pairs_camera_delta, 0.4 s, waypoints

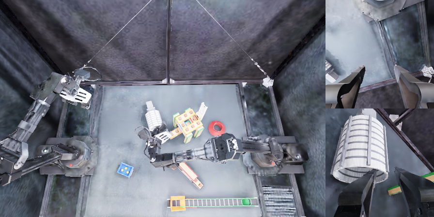R -9 82 1049, 10 -71 70, 66 -48 -58, 28. L -368 -14 908, 2 40 92, -94 -30 15, 55. Camera 1056, -2 -40 -92

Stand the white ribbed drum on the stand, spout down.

R: position x=+0 y=-2 z=+0 rotation rx=-0.1 ry=-0.2 rz=+0.4 grip=-1 | L: position x=+0 y=+0 z=+0 rotation rx=+0.0 ry=+0.0 rz=+0.1 grip=+1
